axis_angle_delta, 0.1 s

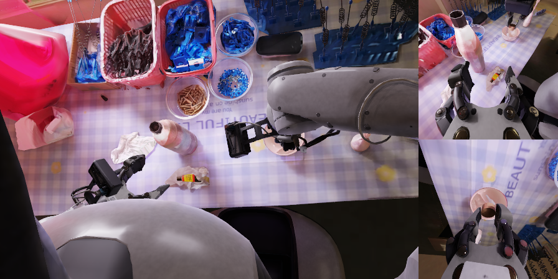R 295 -123 68, -3 16 -99, 97 23 0, 30. L 195 144 137, 64 -66 -40, -71 -70 0, 71. Camera 136 -181 861, 18 27 -95, 4 -96 -26

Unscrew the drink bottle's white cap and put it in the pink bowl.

right position: 0.0 0.0 -0.5; rotation: 0.72 0.69 -0.01 0.1; gripper: 1.6
left position: 0.0 0.0 0.0; rotation: 0.69 0.17 -0.71 0.1; gripper: 7.0
